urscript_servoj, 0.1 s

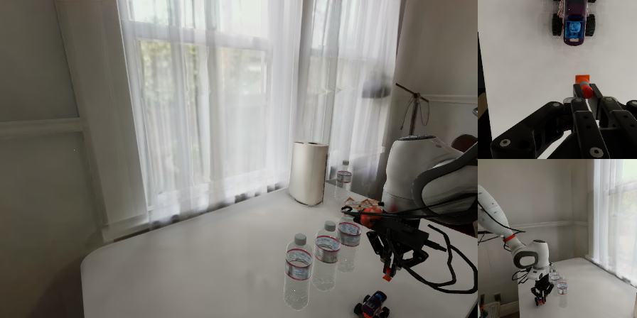R joints -5 -12 11 -164 5 150 92, 353 35 83, -2 1 -100, 100 -1 -2, 12. Camera 176 628 536, 78 -55 -29, -58 -82 -1
servoj([-0.0861, -0.2091, 0.1983, -2.8552, 0.0925, 2.6206, 1.6024])
rq_move(221)

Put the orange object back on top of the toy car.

servoj([-0.0362, -0.2670, 0.2541, -2.8750, 0.1305, 2.5945, 1.7038])
rq_move(255)
